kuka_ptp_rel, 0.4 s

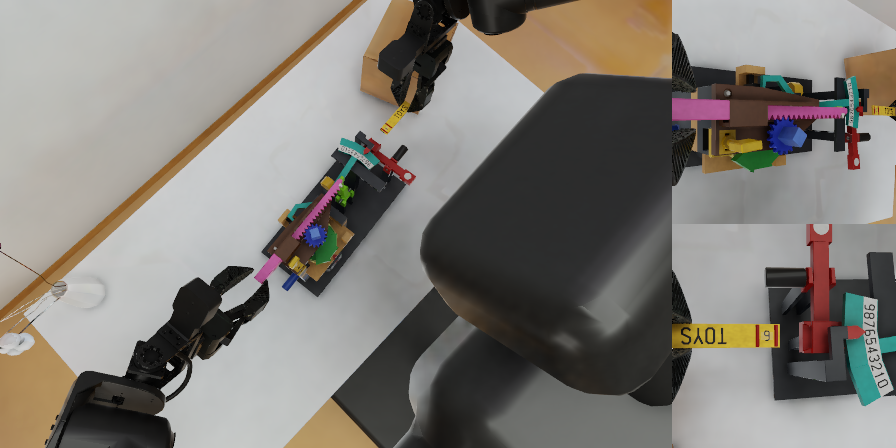R joints -47 -63 79 -99 -6 23 56, 345 -284 160, -12 25 -96, 99 9 -10, 17. L joints -24 80 -64 -118 30 5 -31, 285 169 239, 9 -70 -71, -99 -12 0, 28. Camera 140 119 1049, 14 -14 -98, -70 -71 0

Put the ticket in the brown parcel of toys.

R: PTP_REL {A1 -5.03, A2 -5.59, A3 -2.24, A4 -0.56, A5 1.60, A6 -0.17, A7 5.08}
R: GRIP(3.7)
L: GRIP(28.5)
